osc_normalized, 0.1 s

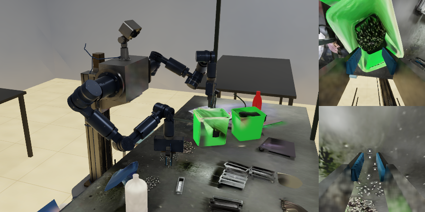R 398 -125 23, 0 0 -100, -96 -27 0, 24. L 519 271 262, 1 0 -100, 12 -99 1, 41. Base. Camera 935 -1522 911, -37 86 -34, 92 39 0

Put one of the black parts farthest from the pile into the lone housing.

[-0.001, -0.005, -0.023, 0.000, 0.000, 0.000, 0.47, 0.000, 0.000, 0.000, 0.000, 0.000, 0.000, 0.13, 0.000, 0.000, 0.000]
